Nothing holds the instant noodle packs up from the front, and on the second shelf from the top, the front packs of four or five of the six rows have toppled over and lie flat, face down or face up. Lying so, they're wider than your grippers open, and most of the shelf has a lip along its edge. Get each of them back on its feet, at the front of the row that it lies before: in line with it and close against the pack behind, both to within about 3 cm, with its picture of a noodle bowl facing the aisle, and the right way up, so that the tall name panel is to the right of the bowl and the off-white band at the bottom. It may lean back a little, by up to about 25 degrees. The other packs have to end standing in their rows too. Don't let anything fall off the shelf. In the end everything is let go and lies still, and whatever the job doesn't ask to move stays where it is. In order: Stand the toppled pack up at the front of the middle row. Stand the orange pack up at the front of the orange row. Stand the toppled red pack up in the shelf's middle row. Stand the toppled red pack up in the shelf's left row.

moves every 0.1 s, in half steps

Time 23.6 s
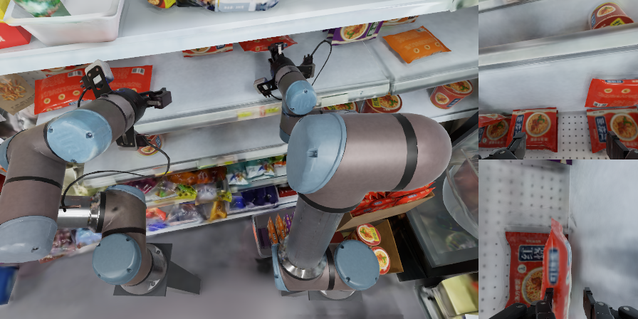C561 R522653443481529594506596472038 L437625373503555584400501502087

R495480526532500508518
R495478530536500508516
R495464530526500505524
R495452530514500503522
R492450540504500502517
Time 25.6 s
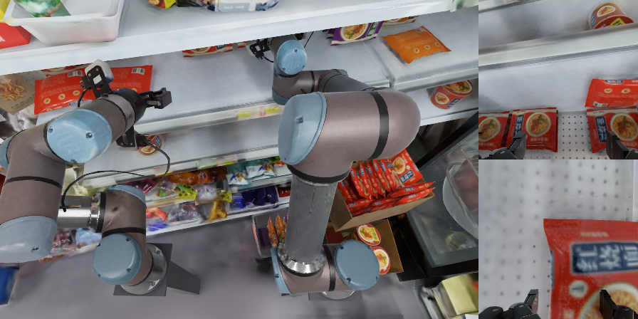C561 R516636471481521596504598480071 L437625373503555584400501502087

R497506518
R497506512
R500506506
R500506504
R500506502
R500506502
R500506502
R500506502
R505506476
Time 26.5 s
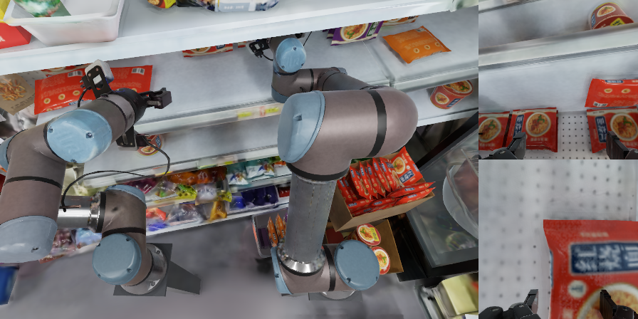C561 R516636473481521596504598480071 L437625373503555584400501502087

R510504450
R544504414498500500495
R580502388496500498495
R626508388494500498488
R661512396490500498488
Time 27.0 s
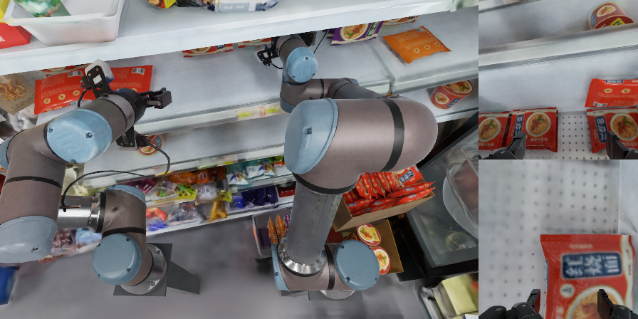C561 R525637461481522596504598478066 L437625373503555584400501502087

R689518411488500497484
R706520424488500497485
R714522432486500497483
R719524437486500497484
R721524439486500499483
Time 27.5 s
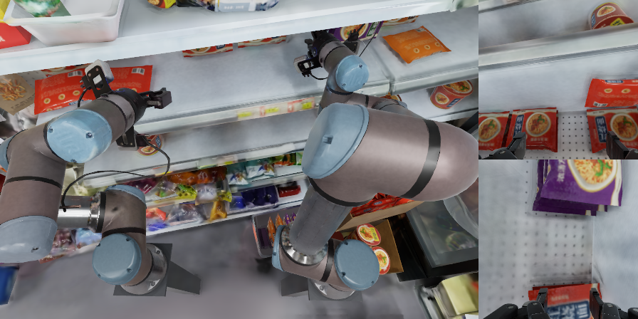C561 R555639450481528594506596472047 L437625373503555584400501502087

R721524441486500499484
R721522441486500499482
R721522441488500499484
R721522441488500499483
R723522441488500497484
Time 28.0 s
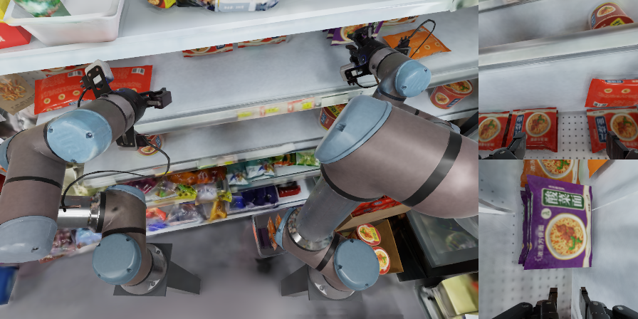C561 R588642442482535592507594466027 L437625373503555584400501502087

R723522441486500497483
R723520441486500497484
R725522447486500497484
R725524451486498497485
R726534467484498497488
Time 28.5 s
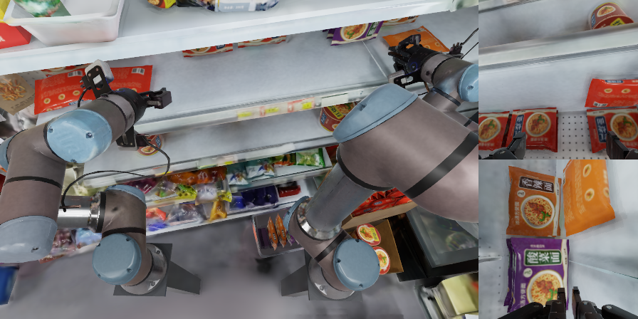C561 R622646434482542589509591459008 L437625373503555584400501502087

R725544483480496497490
R716554505478494497495
R707562520476494497500
R675560527478494497500
R645554529480494497500
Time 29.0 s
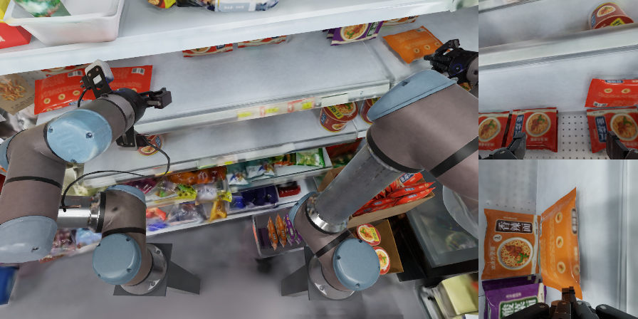C561 R653653435481552583512586450000 L437625373503555584400501502087

R597540521486496499500
R561528513490498500500
R534518508
R518510503
R508508500
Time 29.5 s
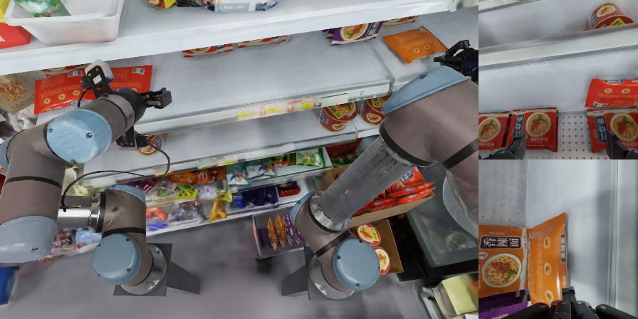C561 R663656437480556581513583446000 L437625373503555584400501502087

R504506500
R502504500
hold
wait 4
R490518505496496498500
R481534511492494498500
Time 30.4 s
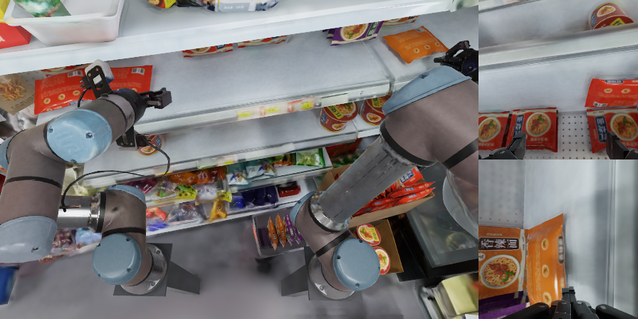C561 R663658437480557580513582445000 L437625373503555584400501502087

R471548527488492497500
R464556542486492497500
R463546562490496498500
R464534578492498498500
R470520585496504498500
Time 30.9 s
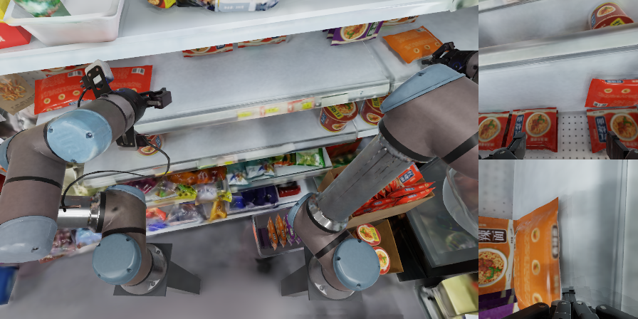C561 R658664444479561576516579441000 L437625373503555584400501502087

R476510587498506498500
R483506567500506500500
R488502547
R493502528
R495500514
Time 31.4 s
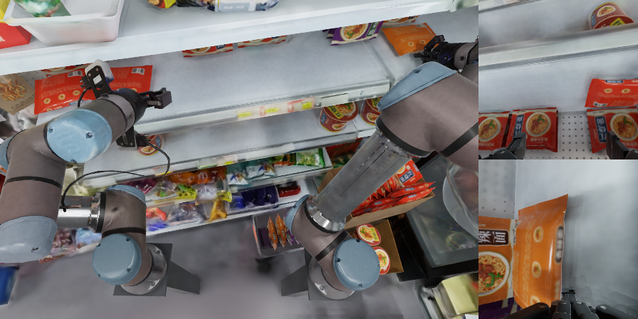C561 R656665453481562576514579440000 L437625373503555584400501502087

R498500508
hold
hold
hold
hold
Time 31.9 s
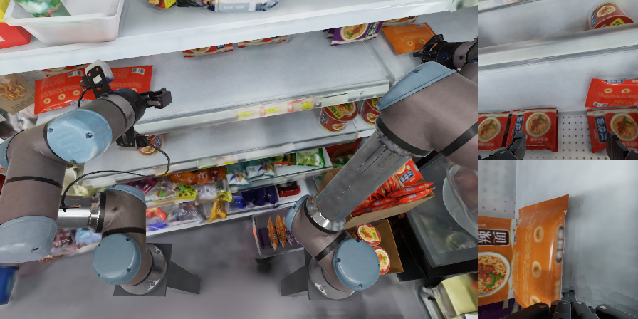C561 R656665454481562576514579440000 L437625373503555584400501502087

hold
R502500506
R503500512500502500500
R505500518
R507500522
R507500524500504500500
R507500524
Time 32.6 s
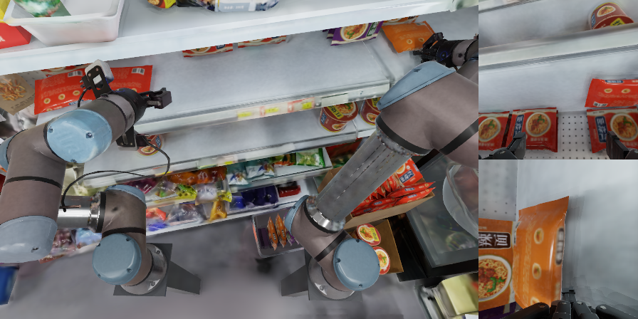C561 R656665456482562577514579440000 L437625373503555584400501502087

R507500524
R505500524500504500500
R505500520
R505502518
R503502516
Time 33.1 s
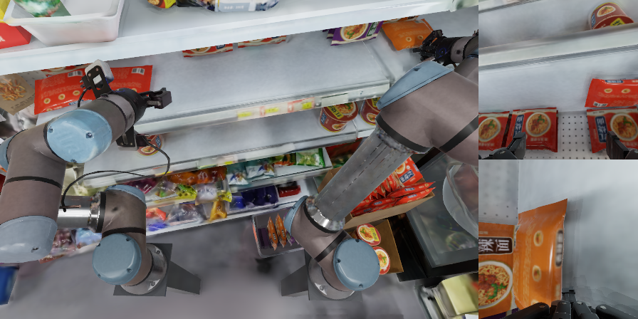C561 R657665460483561577513579440000 L437625373503555584400501502087

R503502514
R501500514
R501500512500502500500
R501500512
R501500512
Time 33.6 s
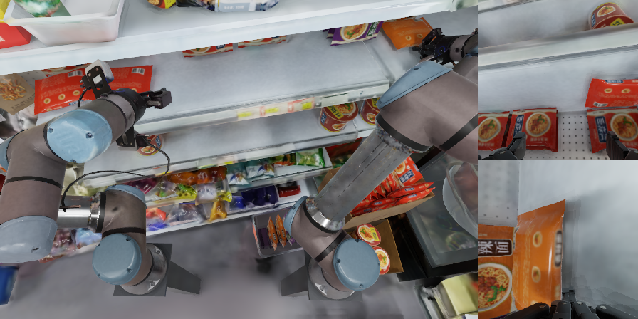C561 R658665462483562577513579440000 L437625373503555584400501502087

R501500512
R501500512
R499500514
R499500514
R497500514
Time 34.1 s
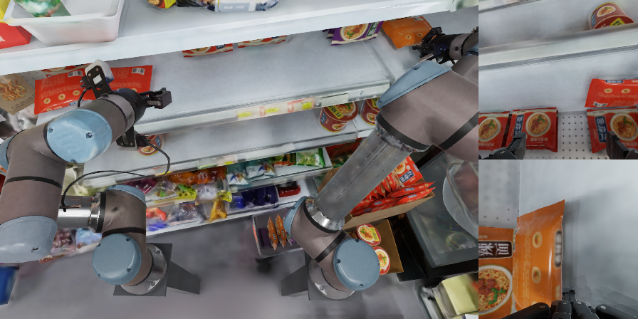C561 R658665463484562577512579440000 L437625373503555584400501502087

R500500500
R500500500
R500500496
R500500494
R498500492
R498498494
R498498494
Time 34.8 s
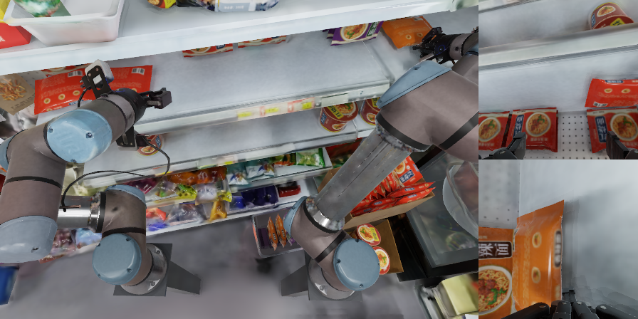C561 R658666463484562577512579440000 L437625373503555584400501502087

R498498496
hold
R498488500512502503500
R498476502524502505500
R496466504536502508500
R496458506544500508500
R496458506546500510500
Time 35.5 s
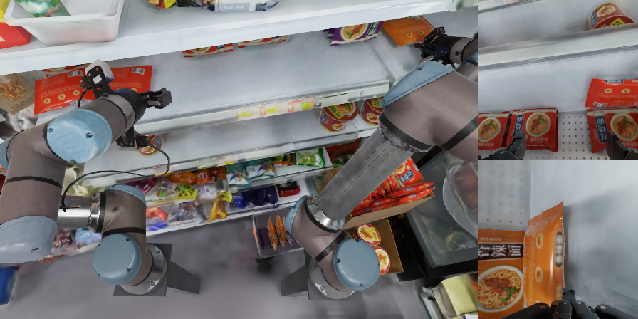C561 R659662464484551584509586450000 L437625373503555584400501502087

R494456504546500508500
R494462502540498508514
R494468502532498506505
R494476502522498505515
R494482502512498503515
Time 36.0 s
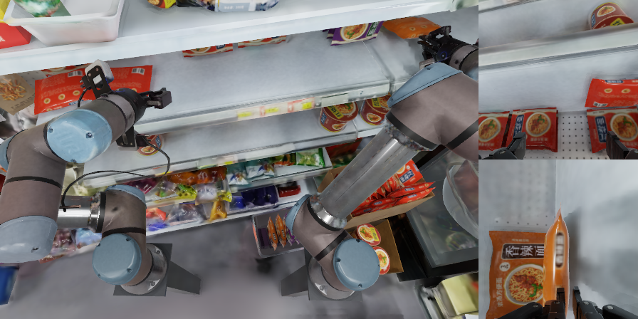C561 R659657464482534592506594467009 L437625373503555584400501502087

R494484504506498502515
R494486504500500502520
R494486506504500500525
R494486508508500502523
R491480514518500503523
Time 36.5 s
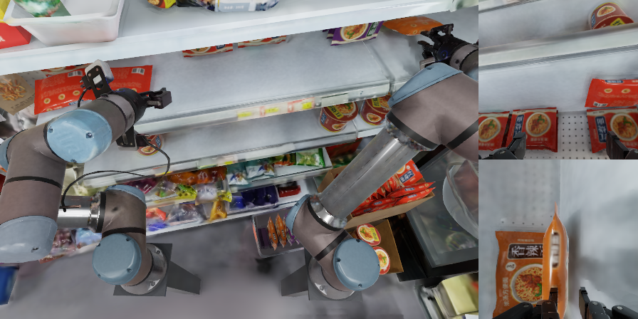C561 R658655464482531593506595469032 L437625373503555584400501502087

R491478520526498505521
R489476525532498508518
R489472529536498508516
R488456531526498505524
R486442533516498503522
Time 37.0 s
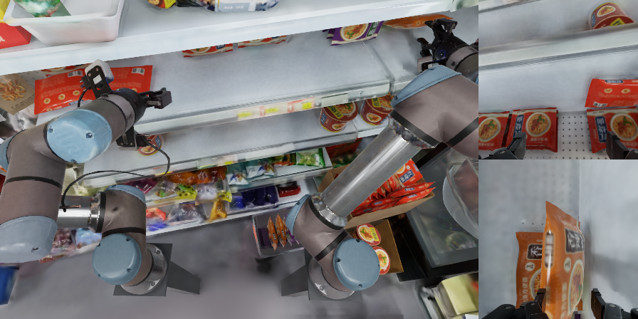C561 R658650468481516597503599484054 L437625373503555584400501502087

R486442541506498502516
R485446551498500500516
R489450558494500500500
R487454563490500500500
R485456567490500498500
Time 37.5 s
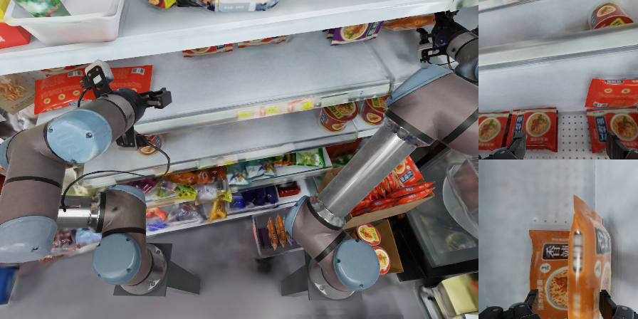C561 R656643476481517597503599484070 L437625373503555584400501502087

R485458569488500497500
R485464569492500498500
R485470569494500498500
R487482565
R487488561
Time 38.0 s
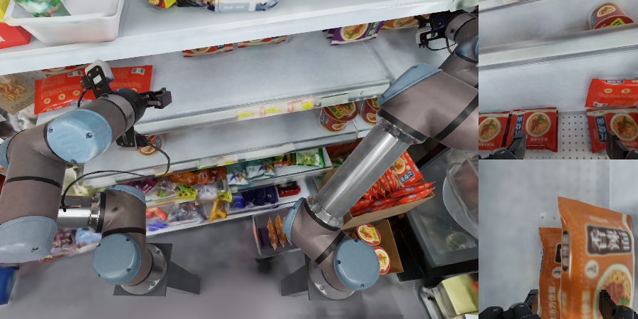C561 R653637486481521596504598480070 L437625373503555584400501502087

R489492552
R492496544
R494498534
R497500526
R497500516
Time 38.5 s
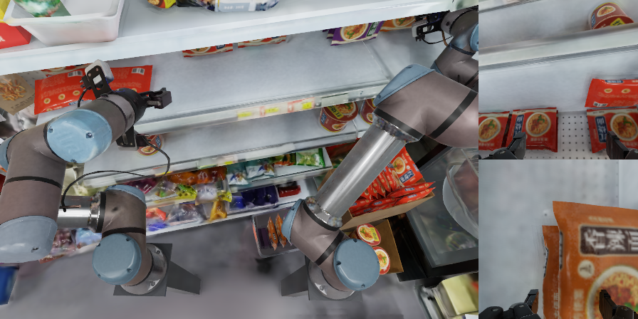C561 R652637493481521596504598480070 L437625373503555584400501502087

R500502510
R500502504
hold
hold
hold
R505500478 L496512506497488488493
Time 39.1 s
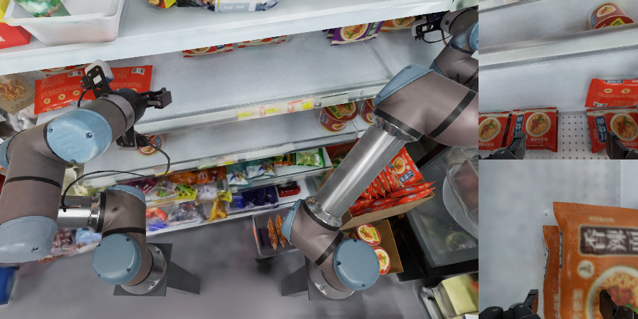C561 R652637493481521596504598480071 L437625373503555584400502502087

R508500454 L491524512495478478493
R519498407 L481548523490458453480
R525490367 L472568535489440435480
R532490333498500500508 L458582548490426419471
R535492312496500500508 L443592557491416407472
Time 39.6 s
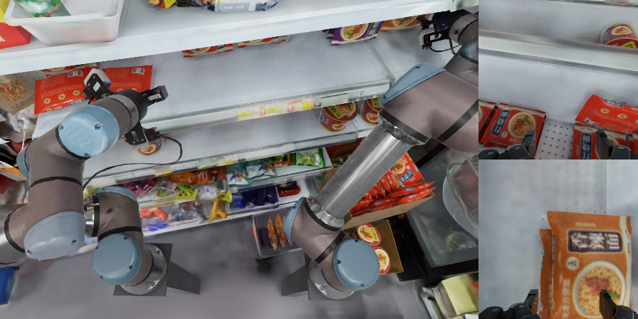C561 R655637479481521596504598479071 L434633377498558581406526479068

R536492306496500500515 L425596562495412402468
R534494305494500500515 L411598566499410398469
R528496331496500500511 L391596565507410396467
R523496359496500500509 L375592562513408397469
R515496403 L357584551519412399468
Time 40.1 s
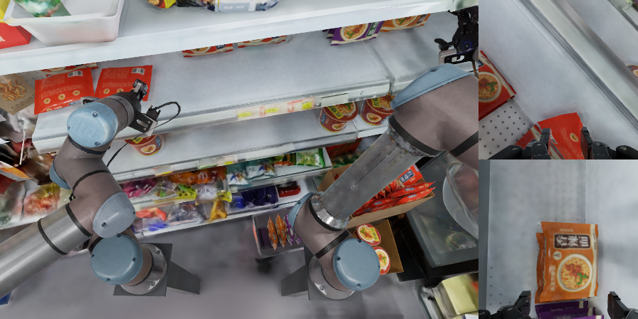C561 R660636453481524595504597476087 L421647386492561579450566444030

R509496438 L346578540523414401470
R504496466 L358562527522426415477
R501498482 L375550516521440431479
R500498492 L412532508516458453492
L444520501511474471493
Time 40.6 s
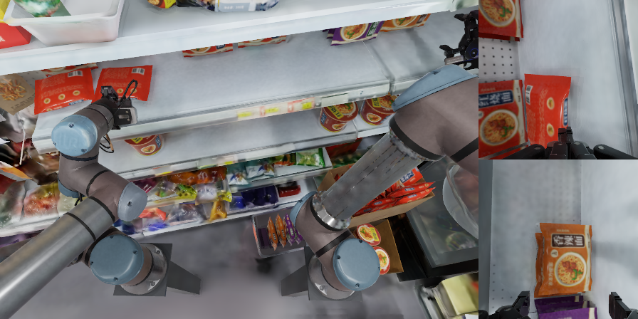C561 R661636447481524595504597476088 L401656391487557581502582443001

R500500504 L468510500507486484500
R500500506 L484506499502494492500
R500500506 L492504500
R500500506 L496502500
R500502506
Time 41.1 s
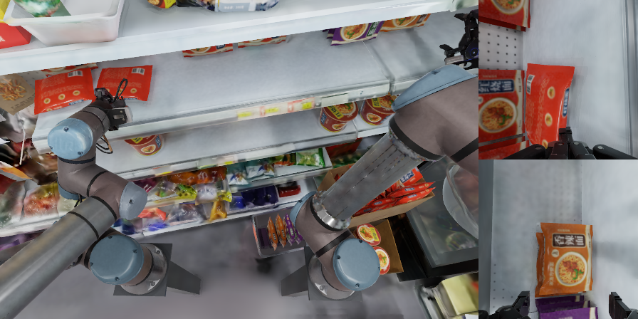C561 R661635447481524595504597476088 L398657391487556582509583445000

R500502504
hold
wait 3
L500518502496504500500
L498538504490506500500
L495548524488508499500
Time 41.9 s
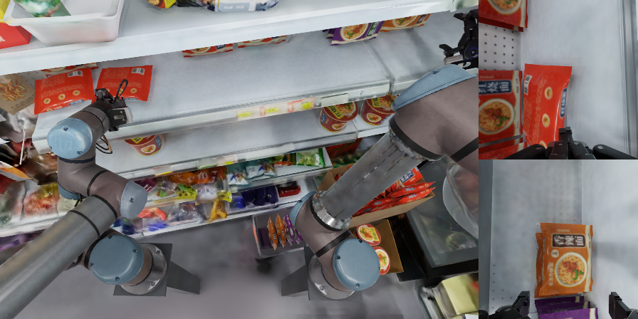C561 R661636447481524595504597476088 L398658391488557581509582444000

L492552542486508497500
L495542562490504498500
L498526580494500498500
L502516584498496500500
L504508586500494500500
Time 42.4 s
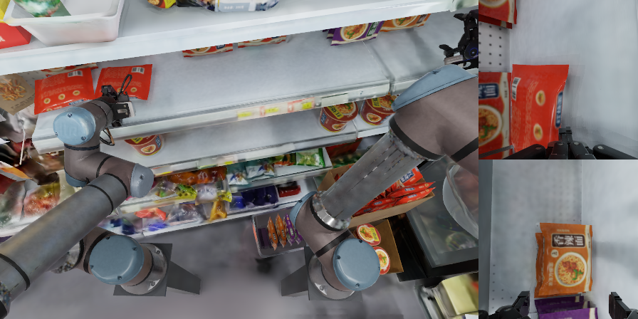C561 R661636447481524595504597476088 L398664400490562578508579439000

L503504564
L502500544
L501498526
L499498514
L500498506
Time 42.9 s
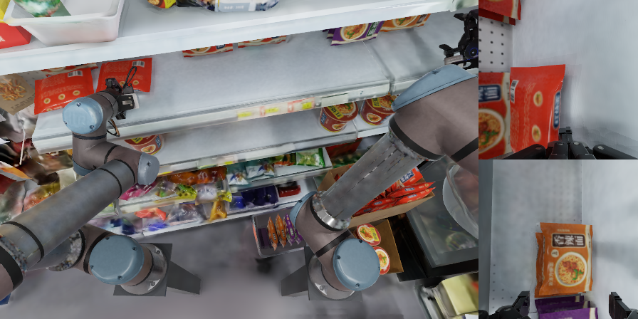C561 R661636447481524595504597476088 L398665406488562578509579439000

hold
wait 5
L500500506
L499500514500498500500
L501500520
L501502524498496500500
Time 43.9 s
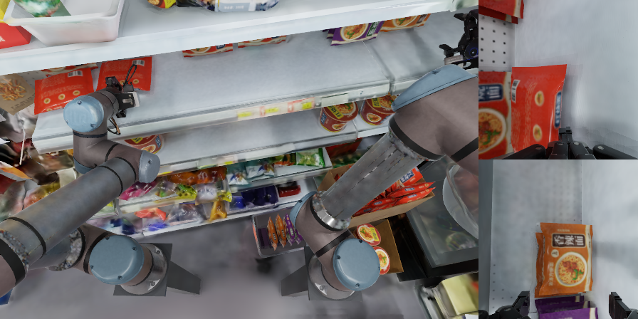C561 R661636447481524595504597476088 L398664408488561578509579440000

L501502526
L501502526
L501502524498496500500
L501504524
L501502520
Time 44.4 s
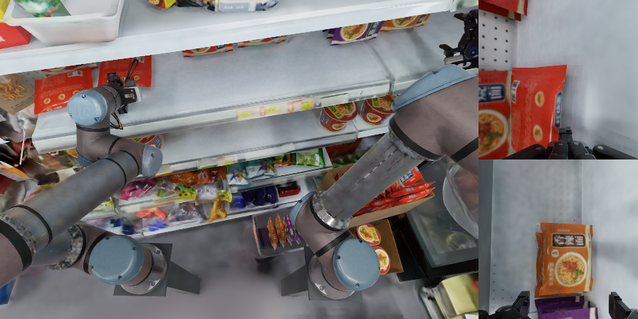C561 R661636447481524595504597476088 L398664411486561578511579439000

L501504518
L501502516
L501502514
L501502512500498500500
L501502512
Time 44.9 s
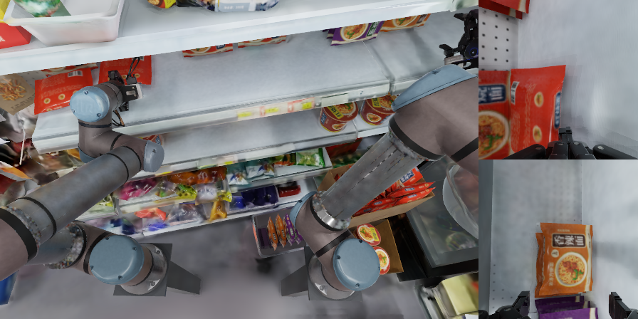C561 R661636447481524595504597476088 L398664414486562577511579439000

L499502512
L499502512
L499502512
L499502512
L499502512
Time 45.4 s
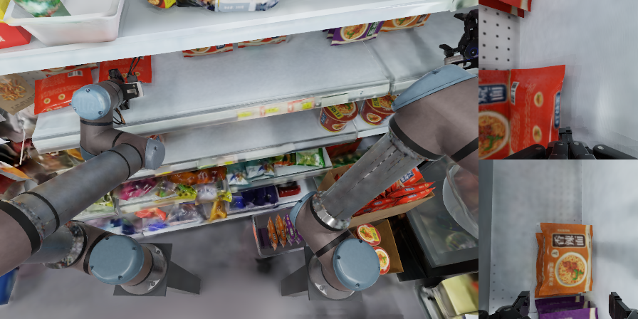C561 R661636447481524595504597476088 L398665416485562577512579440000

L499502512
L499502512
L500500500
L500500500
L500500496
L500500494
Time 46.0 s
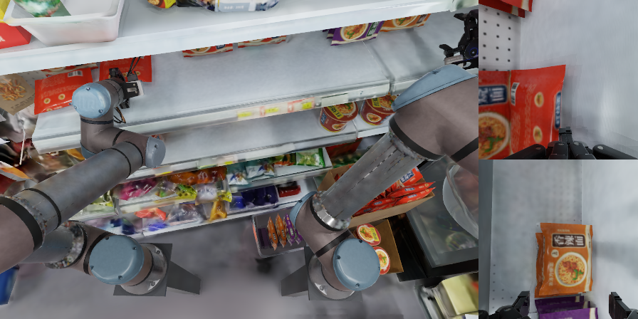C561 R661636447481524595504597476088 L398665417485562577512579439000

L500500496
L500500496
hold
L500490498512498503500
L500480500524498505500
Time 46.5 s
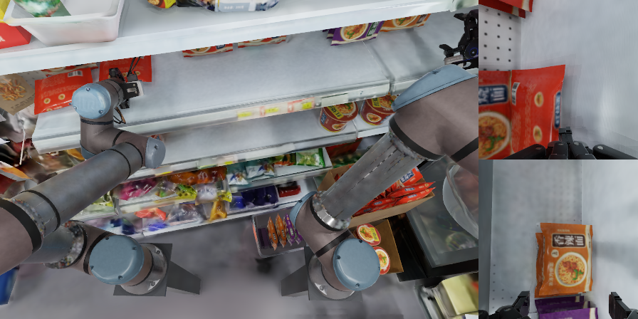C561 R661636447481524595504597476088 L398664416485561578512580441000

L500468502536498508500
L500462502544498510500
L500460502546500510500
L500460500546500510500
L500466500538500508514
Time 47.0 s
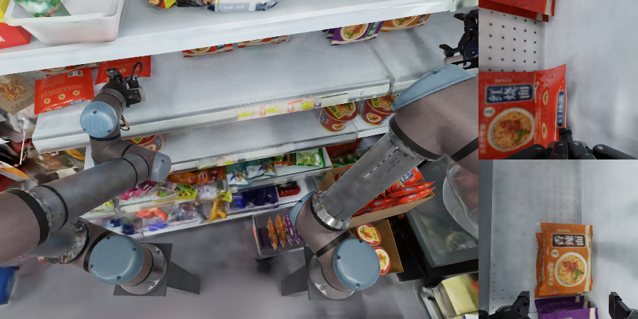C561 R661636447481524595504597476088 L398659417482544588509590457000

L500470500530500505505
L500478500520500505515
L500482502512500503515
L500486502504500502515
L500488502500500500521
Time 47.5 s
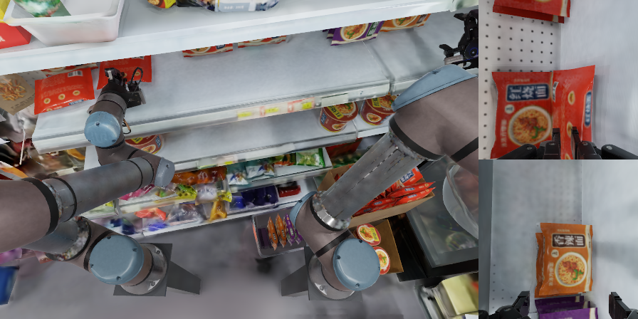C561 R661636447481524595504597476088 L398655417481532593507595469014

L500488506502500500524
L500488508506500502523
L497486514516500503522
L497482518526500505521
L495476524532500508517
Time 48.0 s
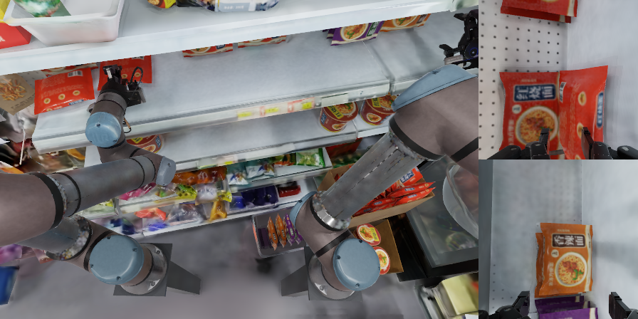C561 R661636447481524595504597476088 L398652419481526595506596474043

L495472526538500508516
L495458530528500507523
L492444534516500505522
L490444544506500502517
L489448554498500500516
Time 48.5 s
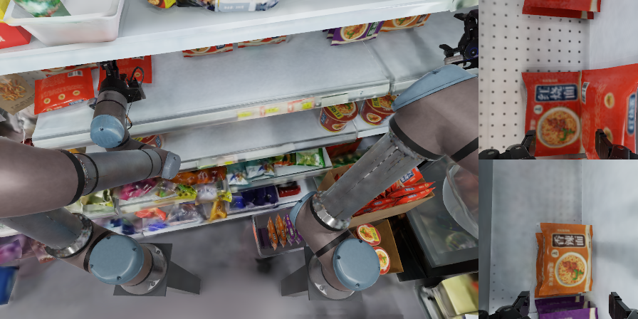C561 R661636447481524595504597476088 L397646424480514597503599486069

L489452562494500500500
L487458565490500500500
L487462569488500497500
L487464569488500497500
L486470571490502498500
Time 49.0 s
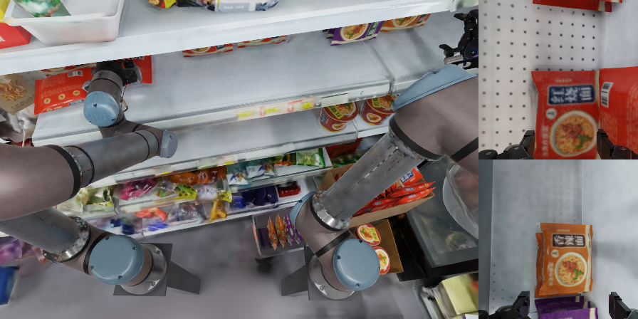C561 R661636447481524595504597476088 L395639433480518596504598482070

L487474569494502500500
L487484565
L489490560
L489496554
L492498550
